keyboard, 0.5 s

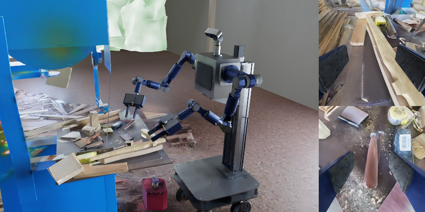R -216 783 1923, -22 77 -60, -94 0 35, 56. L -43 718 1464, -84 50 -23, -27 -1 96, 72. Camera 860, 0 34 94, 100 0 0

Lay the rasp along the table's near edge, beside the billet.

R> a1 f31 s10 e4 L> r1 s1
